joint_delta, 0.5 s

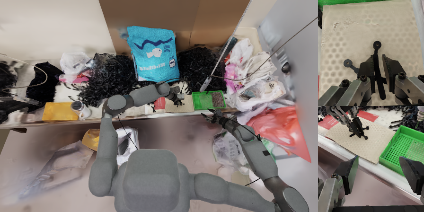R joints 23 -11 -74 110 69 -12 -27, 457 -335 154, 64 50 -59, 61 -79 -1, 59. L joints -27 -87 87 -58 -73 26 34, 565 -185 31, 5 -50 -86, -100 -9 0, 12. Camera 34 -12 1203, 40 0 -92, 4 -100 2

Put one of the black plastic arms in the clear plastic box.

R500500500500500500500501 L500500500500500500500491
